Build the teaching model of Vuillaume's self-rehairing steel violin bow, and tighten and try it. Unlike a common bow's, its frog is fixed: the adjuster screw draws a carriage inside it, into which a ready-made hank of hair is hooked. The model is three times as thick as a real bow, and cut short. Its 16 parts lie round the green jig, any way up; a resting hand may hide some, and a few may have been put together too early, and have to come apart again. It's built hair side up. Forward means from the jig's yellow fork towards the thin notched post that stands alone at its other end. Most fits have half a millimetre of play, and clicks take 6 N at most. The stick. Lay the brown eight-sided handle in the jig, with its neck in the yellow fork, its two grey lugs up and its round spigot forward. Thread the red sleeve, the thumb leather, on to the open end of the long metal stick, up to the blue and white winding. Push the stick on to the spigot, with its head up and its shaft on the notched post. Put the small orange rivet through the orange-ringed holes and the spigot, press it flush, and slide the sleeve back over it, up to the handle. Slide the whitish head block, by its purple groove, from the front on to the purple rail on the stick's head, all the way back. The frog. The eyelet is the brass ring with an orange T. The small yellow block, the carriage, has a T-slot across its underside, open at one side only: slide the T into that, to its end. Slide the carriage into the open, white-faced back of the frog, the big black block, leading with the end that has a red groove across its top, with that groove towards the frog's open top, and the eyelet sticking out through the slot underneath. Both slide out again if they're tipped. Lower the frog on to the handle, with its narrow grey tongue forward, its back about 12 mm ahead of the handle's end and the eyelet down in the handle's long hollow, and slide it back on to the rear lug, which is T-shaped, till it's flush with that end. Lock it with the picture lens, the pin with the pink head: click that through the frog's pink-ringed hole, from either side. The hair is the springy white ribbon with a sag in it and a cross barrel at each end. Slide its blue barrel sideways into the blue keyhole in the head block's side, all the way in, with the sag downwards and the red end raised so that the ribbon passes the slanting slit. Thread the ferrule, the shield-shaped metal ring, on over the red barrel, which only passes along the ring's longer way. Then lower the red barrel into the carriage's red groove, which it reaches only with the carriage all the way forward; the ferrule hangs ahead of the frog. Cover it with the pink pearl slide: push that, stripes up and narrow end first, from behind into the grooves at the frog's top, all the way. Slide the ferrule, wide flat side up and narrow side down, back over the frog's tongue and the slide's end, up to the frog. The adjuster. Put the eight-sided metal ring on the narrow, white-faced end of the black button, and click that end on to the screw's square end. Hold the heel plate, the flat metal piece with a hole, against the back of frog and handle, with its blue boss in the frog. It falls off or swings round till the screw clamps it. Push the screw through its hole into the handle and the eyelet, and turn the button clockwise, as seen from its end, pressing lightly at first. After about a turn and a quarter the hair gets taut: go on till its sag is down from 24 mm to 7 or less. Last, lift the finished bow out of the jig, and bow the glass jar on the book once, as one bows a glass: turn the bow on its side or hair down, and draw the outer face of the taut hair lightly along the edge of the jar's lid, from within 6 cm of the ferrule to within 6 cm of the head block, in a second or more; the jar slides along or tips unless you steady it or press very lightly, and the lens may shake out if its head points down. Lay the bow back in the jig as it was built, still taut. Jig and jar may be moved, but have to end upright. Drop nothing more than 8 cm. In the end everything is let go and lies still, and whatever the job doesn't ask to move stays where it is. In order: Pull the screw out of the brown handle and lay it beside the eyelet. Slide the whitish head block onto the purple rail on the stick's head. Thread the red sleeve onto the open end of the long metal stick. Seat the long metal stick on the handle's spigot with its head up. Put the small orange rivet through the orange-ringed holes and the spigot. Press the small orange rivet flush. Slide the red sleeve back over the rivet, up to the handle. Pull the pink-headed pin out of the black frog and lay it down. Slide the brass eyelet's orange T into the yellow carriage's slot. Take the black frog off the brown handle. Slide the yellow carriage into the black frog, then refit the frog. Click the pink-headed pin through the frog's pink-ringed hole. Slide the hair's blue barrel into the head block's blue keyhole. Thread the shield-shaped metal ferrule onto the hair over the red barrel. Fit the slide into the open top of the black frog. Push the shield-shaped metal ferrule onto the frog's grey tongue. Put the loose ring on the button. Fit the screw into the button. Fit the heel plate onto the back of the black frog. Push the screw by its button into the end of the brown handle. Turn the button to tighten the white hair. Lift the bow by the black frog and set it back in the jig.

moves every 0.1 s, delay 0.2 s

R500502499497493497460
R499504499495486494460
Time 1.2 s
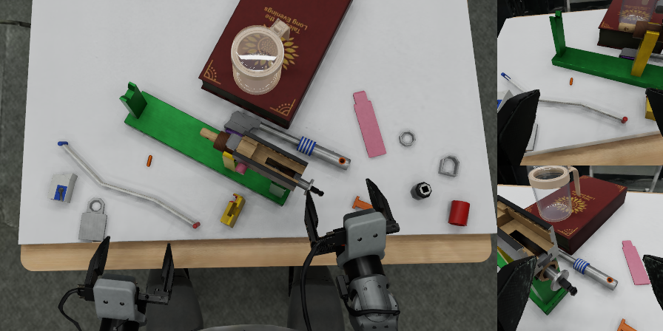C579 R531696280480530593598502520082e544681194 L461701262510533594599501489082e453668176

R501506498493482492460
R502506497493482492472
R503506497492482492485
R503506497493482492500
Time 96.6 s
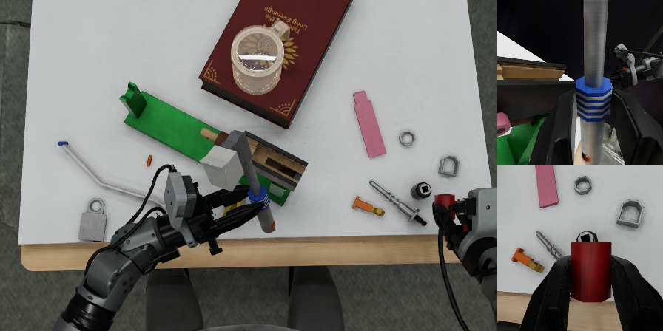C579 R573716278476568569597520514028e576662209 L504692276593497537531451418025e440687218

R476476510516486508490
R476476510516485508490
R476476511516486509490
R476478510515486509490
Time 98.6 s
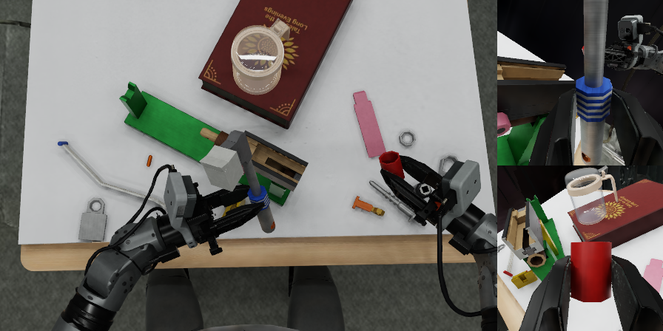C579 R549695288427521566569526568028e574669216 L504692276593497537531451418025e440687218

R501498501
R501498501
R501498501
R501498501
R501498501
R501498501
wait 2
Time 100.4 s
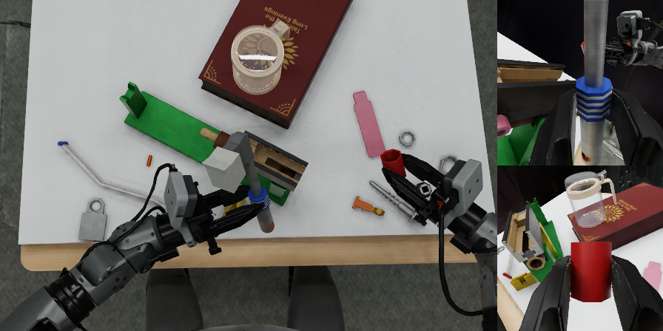C579 R549694289428520566569525568028e574669216 L504691276594498535530453417025e430678228

L499503501
L498500503
L498500503
L498499503
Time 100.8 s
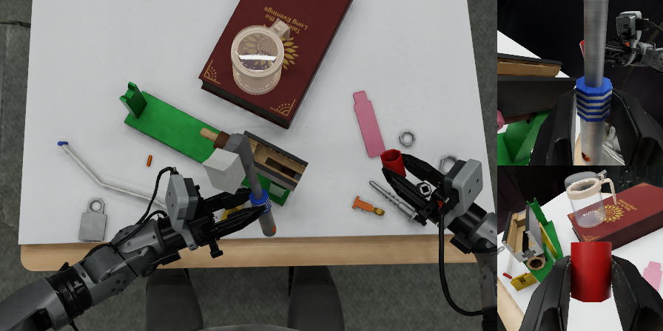C579 R549694289428520566569525568028e574669216 L505692275593498536530451418025e429674232

L498499503
L498499503
L498499503
L498499503
L498499503
L498499503
L499499503
L499500502
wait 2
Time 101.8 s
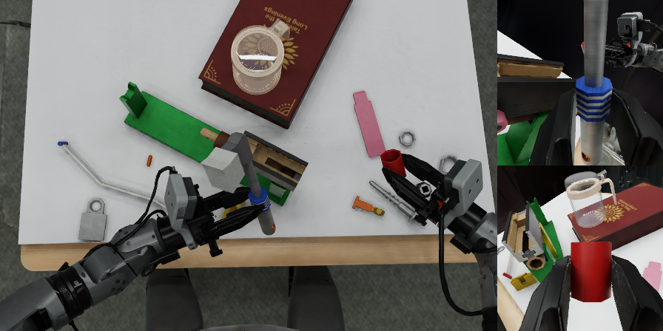C579 R549694289428520566569525568028e574669216 L504692276593498537531451418025e429674233

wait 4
L511480508499493500490
L522461517496487499490
L534450521493484498490
L538454524491483498490
L536468522490486500490
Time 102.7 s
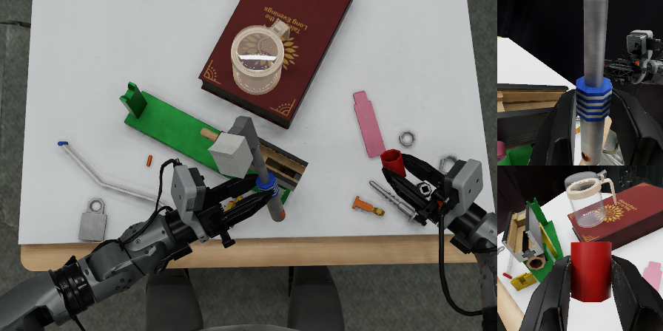C579 R549694289428520566569525568028e574669216 L510681282587498550542449425025e432675237

L531479522491489501490
L528487522491490502490
L518494517494492502490
L519499518493494503490
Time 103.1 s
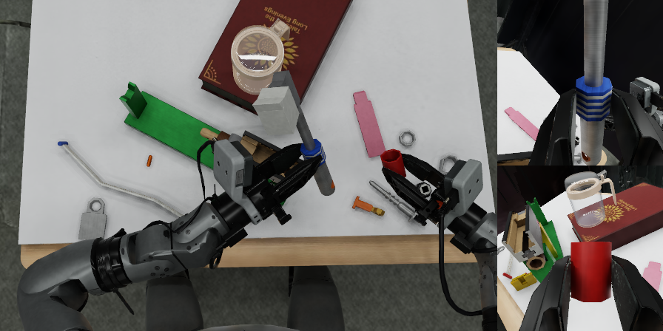C579 R549694289428520566569525568028e574669216 L523670290578503562551441438025e443676248

L523501522491494504490
L530499523490495504490
L520503519492495504490
L515509516493496504490
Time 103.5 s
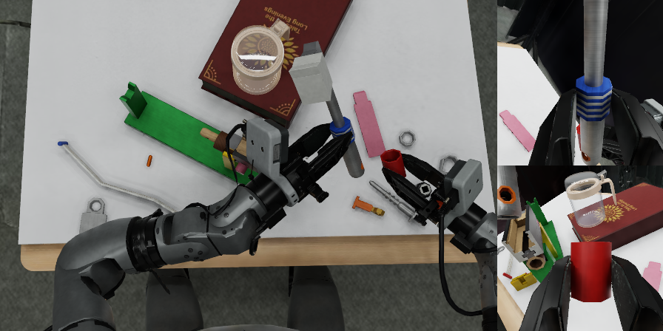C579 R549694289428520566569525568028e574669216 L531669296574510566556438446025e453676254

L513511513494497504490
L514509511495498504490
L512508510496499503490
L510505507497499502490
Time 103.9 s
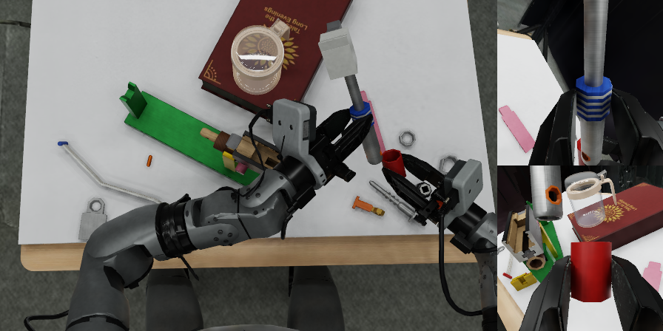C579 R549694289428520566569525568028e574669216 L537673301570520568562436455025e461674257

L509504505498500502490
L509502504498500502490
L509501504
L509501503499501501490
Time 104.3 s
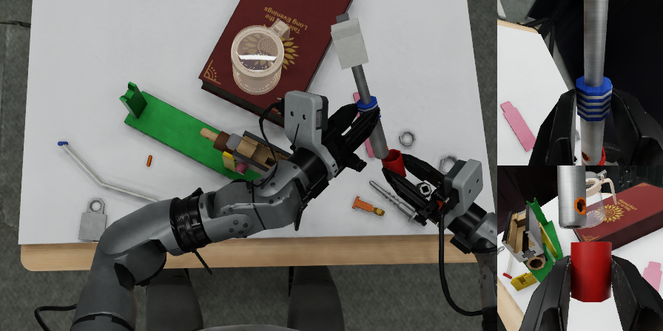C579 R549694289428520566569525568028e574669216 L539676304568525569565435460025e465673258

L508501503499501501490
L507499502
L505497500
L504496499
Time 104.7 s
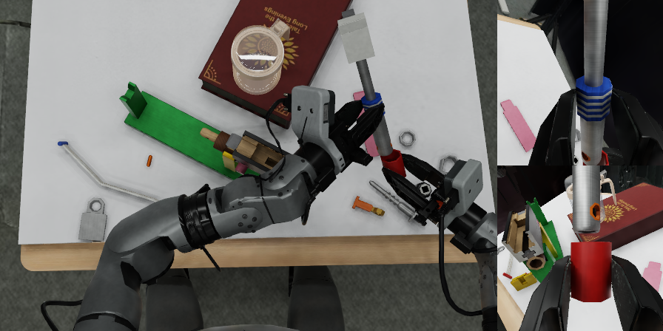C579 R549694289428520566569525568028e574669216 L541677305567527569565435462025e467672259

L504496498
L504496498
L504496498
L504496498
L504496498
L503496499
L502497499
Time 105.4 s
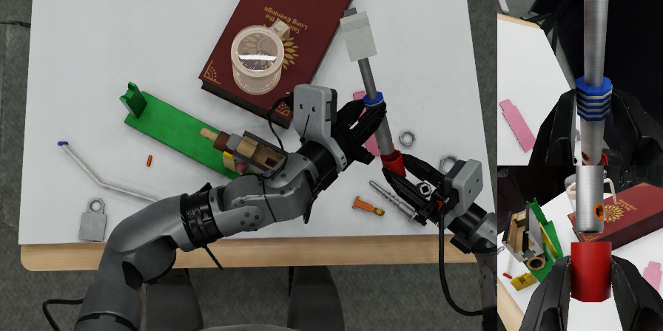C579 R549694289428520566569525568028e574669216 L541677305568527568565435461025e468672259

L501498499
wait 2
R499499501
R498498502
R497498503500500501490
R496497503
